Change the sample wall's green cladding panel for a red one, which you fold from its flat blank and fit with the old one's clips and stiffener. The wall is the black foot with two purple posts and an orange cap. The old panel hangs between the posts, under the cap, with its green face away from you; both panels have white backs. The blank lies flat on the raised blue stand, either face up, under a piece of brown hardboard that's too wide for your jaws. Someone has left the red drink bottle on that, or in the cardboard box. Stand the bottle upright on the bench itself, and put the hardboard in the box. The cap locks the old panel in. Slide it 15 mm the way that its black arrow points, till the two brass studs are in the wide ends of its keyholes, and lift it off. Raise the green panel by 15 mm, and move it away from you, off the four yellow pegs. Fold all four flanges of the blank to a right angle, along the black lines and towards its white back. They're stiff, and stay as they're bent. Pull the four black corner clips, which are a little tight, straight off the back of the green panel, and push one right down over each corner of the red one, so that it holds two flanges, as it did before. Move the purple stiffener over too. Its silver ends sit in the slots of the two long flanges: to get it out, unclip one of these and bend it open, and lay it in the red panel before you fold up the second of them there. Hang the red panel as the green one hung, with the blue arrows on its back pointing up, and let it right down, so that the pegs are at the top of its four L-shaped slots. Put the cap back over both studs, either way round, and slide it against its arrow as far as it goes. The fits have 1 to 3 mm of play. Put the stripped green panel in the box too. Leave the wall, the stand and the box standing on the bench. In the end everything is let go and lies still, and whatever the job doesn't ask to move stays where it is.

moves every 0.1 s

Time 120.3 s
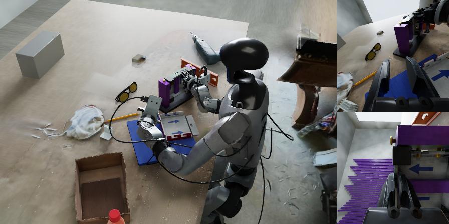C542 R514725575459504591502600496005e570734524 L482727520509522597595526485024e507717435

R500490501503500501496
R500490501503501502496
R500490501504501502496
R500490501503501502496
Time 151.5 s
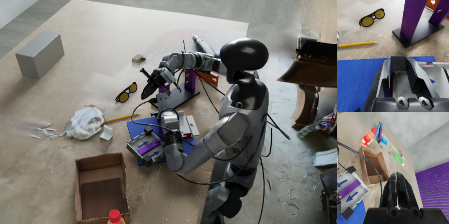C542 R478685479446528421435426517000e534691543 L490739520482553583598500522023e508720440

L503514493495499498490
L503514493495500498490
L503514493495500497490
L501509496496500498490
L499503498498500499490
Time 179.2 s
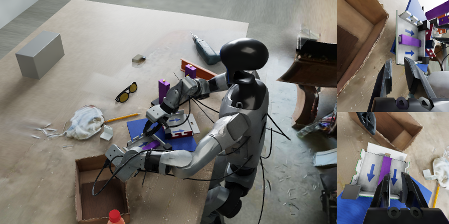C542 R478726479441574467429471564017e528705521 L472737452510568573560438550018e509694417

R501487505503513486519 L501499501495507505500
R499484496498508490519 L499499503497507506500
R493487489490504497517 L495498508500507508500
R491494483483500503508 L492496513503508509500
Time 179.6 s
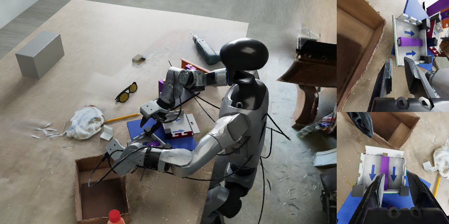C542 R477722478446579469432481571039e525696520 L470735454509570571570445546018e508693418

R492506481478500506500 L493497515505506507500
R494515484479501508500e513528519 L494498513506504505500
R496517487482502507500e514527515 L497500509505500502500
R499515487485501505500 L499502508504498500500
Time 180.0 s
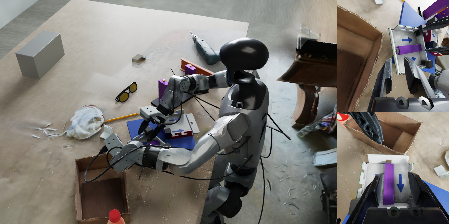C542 R476729475442567455435495576041e529705526 L467734458506567574576448541018e507694419

R501511489488500503500 L503503506503497498500
R499507493491501503500 L506503505502497496500
R498504496494501503500 L507504503501498496500
R498502496496501503500 L506503501501498496500
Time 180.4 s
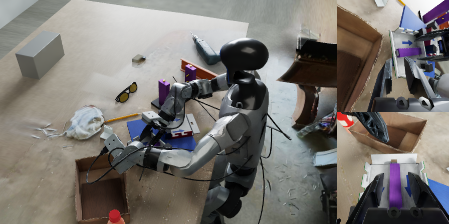C542 R476733473441562449436502577041e532710527 L467735459504565576573447542018e508695418

R499499496497500503500 L505503501501499497500e502496498
R499497497 L505503501e501496498
R499496498 L505504500
R499496499 L506505501500501497500
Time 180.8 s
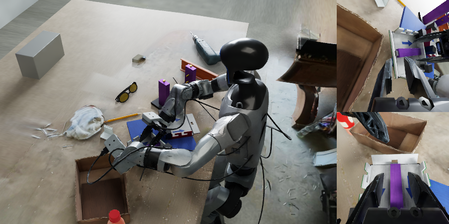C542 R476734473440561448436503577041e533711527 L467734459503565576573446543018e508694418

R499497498 L505503501
R499497498 L505503501
R499497498 L504503501
R499497498 L504503500
R499497498 L504503500
R499497498 L504503501
R499497498 L504502501
R499497498 L504503500
R499497498 L504503500
R499497499 L504503500
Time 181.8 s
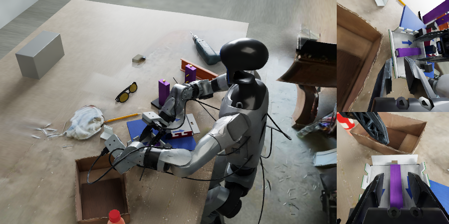C542 R476733473440560448436503577041e533711527 L467735459503565576573446543018e508694418

R500498499 L504503500
R500498499 L504503500
L503502500
L503502500
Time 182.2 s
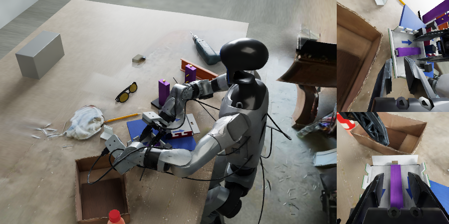C542 R476733472440560448436503577041e533711527 L468735459504565576572445543018e508694418

L502501500
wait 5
R501507502502500499500
R502515504504499499500
R502519505505500499500
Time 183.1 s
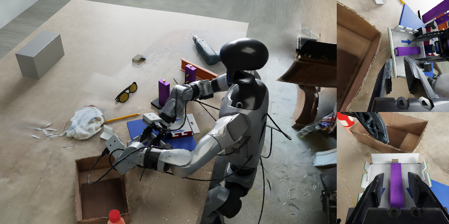C542 R476735473440561449436501577041e533712527 L468735459505565576572445543018e508694418

R501518504504500499500
R500515502502500500493
R500513501501500500493
R500508501500500500495
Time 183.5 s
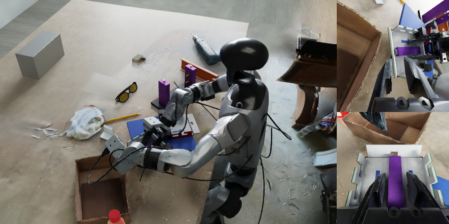C542 R477740474440563450436499577035e534713528 L468735459505565576572445543018e508694418

R500504501
hold
hold
R500502500500500499465
